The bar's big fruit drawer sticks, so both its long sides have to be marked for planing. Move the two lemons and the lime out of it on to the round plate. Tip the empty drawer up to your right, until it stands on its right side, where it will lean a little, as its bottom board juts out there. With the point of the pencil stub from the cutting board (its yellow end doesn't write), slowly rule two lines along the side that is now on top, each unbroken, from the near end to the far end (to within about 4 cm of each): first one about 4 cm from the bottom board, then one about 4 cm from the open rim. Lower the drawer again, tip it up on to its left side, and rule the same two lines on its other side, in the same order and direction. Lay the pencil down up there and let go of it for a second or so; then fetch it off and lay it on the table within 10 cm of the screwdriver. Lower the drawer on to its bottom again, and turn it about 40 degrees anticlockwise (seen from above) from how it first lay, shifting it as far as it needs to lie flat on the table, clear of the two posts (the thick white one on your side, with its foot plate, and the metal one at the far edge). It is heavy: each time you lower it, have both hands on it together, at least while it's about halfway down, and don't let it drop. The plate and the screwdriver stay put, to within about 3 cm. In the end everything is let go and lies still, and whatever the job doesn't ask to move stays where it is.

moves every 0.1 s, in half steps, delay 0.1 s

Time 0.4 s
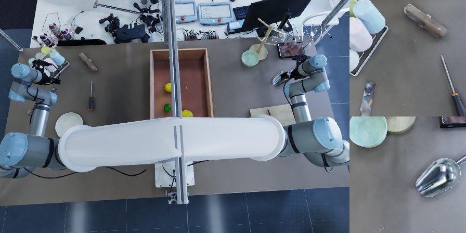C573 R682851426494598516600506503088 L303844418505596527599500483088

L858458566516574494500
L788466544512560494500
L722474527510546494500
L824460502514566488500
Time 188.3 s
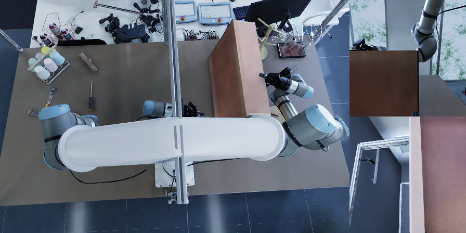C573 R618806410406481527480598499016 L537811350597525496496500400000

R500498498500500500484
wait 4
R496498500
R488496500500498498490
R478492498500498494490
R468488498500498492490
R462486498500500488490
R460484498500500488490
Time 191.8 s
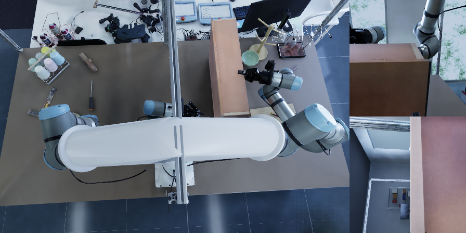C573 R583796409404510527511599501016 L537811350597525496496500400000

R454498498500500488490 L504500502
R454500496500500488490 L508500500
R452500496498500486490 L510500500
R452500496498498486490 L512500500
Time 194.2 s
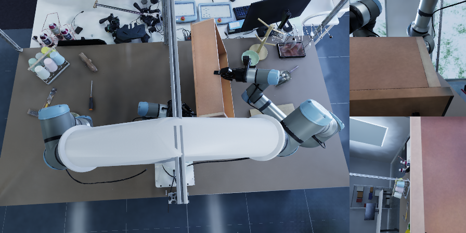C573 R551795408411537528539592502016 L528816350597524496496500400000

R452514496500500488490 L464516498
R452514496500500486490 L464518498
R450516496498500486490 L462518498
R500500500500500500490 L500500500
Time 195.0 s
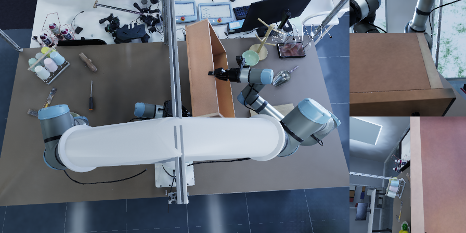C573 R544796407413542528544590502016 L524818350597525496496500400000

L508496500
L506496498
L504496498
R500498502
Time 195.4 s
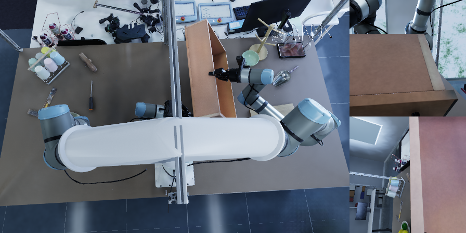C573 R544797407413542528544590502016 L525818350597525496496500400000

R500496502 L492500498500500502540
R500496502 L484500498500500502540
R500496502 L478500498500500502540
R500496502 L472502498500500500540
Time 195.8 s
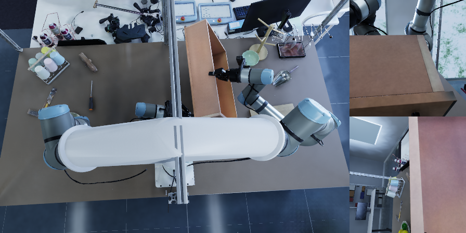C573 R544797407413542528544590502016 L525818350597525496496500400007

R500496502 L472504500500500500537
R500496502 L472502502500500500523
R500496502 L476502502500500500510
R500496502 L478502502500500500510
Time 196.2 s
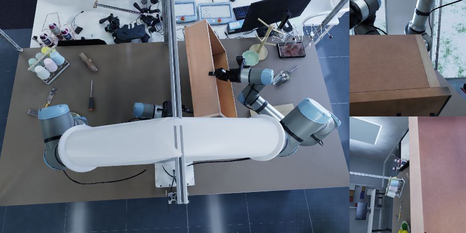C573 R544797407413542528544590502016 L522818350597525496496500400045

R500496502 L478502502
R500496502 L480502502
R500496502 L480502502
R500496502 L482502502
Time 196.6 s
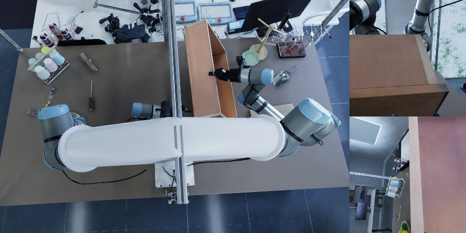C573 R544797407413542528544590502016 L520818350597525496496500400051

R500496502 L484500502
R500496502 L484500502
R500496502 L486500500
R500496502 L486502500
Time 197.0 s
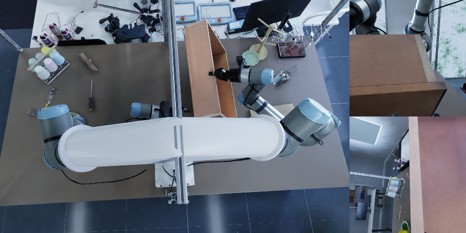C573 R544797407413542528544590502016 L518818350597525496496500400051

R500496502 L486502500
R500496502 L486502502
R500496502 L488502502
R500496502 L488502502
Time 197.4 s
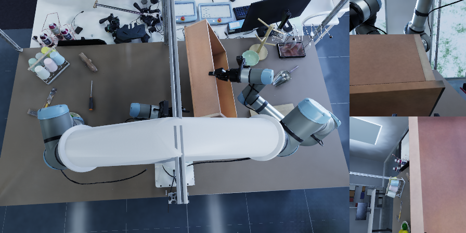C573 R544797407413542528544590502016 L517818350597525496496500400051

R500496502 L488502502
L488502502
L486500502
L488500502
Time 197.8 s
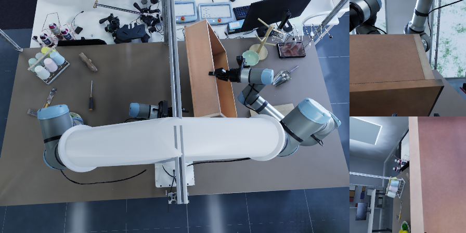C573 R544797407413542528544590502016 L516818350597525496496500400051

L490500502
L492502502
L494502502
L494502502
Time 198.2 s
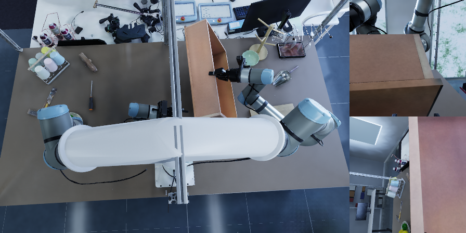C573 R544797407413542528544590502016 L515818350597525496496500400051

L496502502
hold
hold
hold
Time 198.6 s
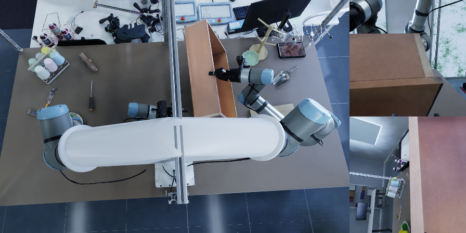C573 R544797407413542528544590502016 L515818350597525496496500400051

hold
hold
hold
hold
hold
R498498500
R498500500
hold
R498502500
hold
hold
hold
hold
hold
R500500500
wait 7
R500500500500498498490
R500500500500496496490
R500500500500494496490
R500500500500494496490
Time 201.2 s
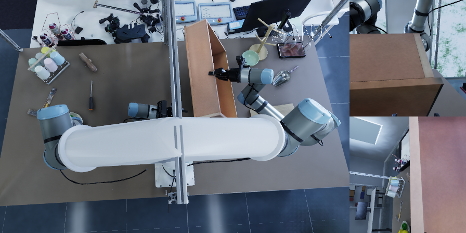C573 R544797407413542527544590503016 L515818350597525496496500400051

R500500500498494496490
R500500500498494496490
R500500500498494496490
hold
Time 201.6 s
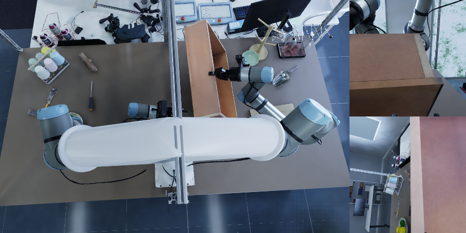C573 R544797407414544524546589503016 L515818350597525496496500400051

hold
hold
hold
R504500502
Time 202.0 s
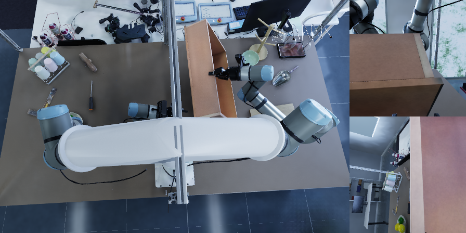C573 R544797407414545523547588504016 L515818350597525496496500400051

R508500502
R520498502500502504490
R530496504500502508490
R540494504500502510490
R540494504500502510490
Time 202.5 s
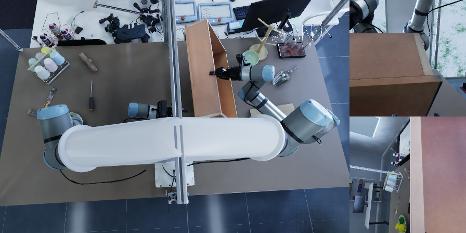C573 R546796407413543523545589504016 L515818350597525496496500400051

R544494504500502512490
R546494504500500512490
R548496504498500512490
R546496504498500510490
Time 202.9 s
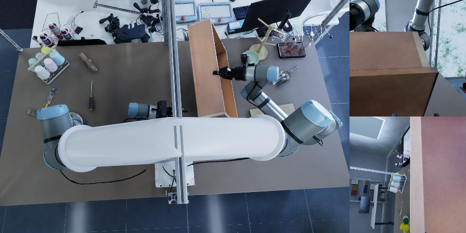C573 R551796408411540523542591504016 L515818350597525496496500400051

R546496504498500510490
R546498504498502512490
R548498506498502512490
R546498504498502512490
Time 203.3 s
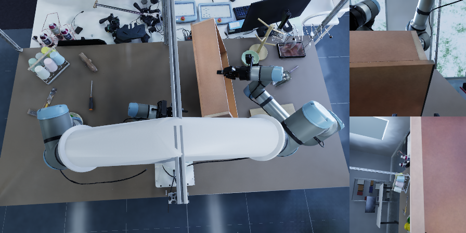C573 R556795408409536522537593504016 L515818350597525496496500400051

R546498506498502512490
R548500506498502512490
R548500506498502512490
R546500506498502510490
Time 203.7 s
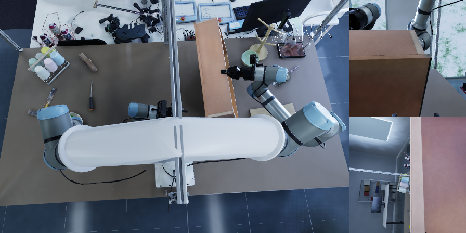C573 R561794408408531522533594503016 L515818350597525496496500400051

R546502506498502510490
R548502506498502512490
R550502506498502512490
R546502506498502512490
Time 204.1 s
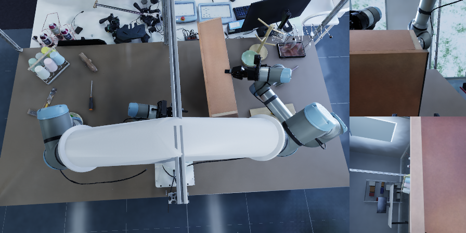C573 R567794409406527522529596503016 L515818350597525496496500400051

R546504506498500512490
R548504506498500512490
R548504506498502512490
R546504506498502510490
